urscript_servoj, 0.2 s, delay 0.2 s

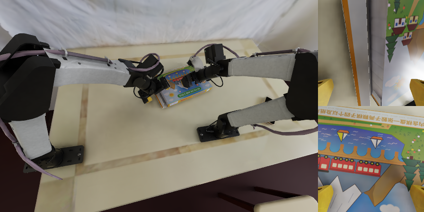R joints 6 79 34 -14 -9 -16, 304 -292 53, 49 21 -85, 41 -91 1, 94. L joints -60 120 81 -21 8 -77, 233 -96 46, 14 -50 -86, 22 -83 52, 93. Camera -86 0 567, 42 -15 -89, -17 -98 8
servoj([0.0963, 1.3853, 0.5922, -0.2418, -0.1517, -0.2818]) # right
rq_move(0) # right
servoj([-1.0474, 2.0969, 1.4209, -0.3684, 0.1411, -1.3496]) # left
rq_move(2) # left

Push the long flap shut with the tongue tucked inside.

servoj([0.1065, 1.3962, 0.5720, -0.2576, -0.1465, -0.2828]) # right
servoj([-1.0528, 2.1291, 1.4495, -0.3557, 0.1358, -1.3637]) # left
rq_move(0) # left
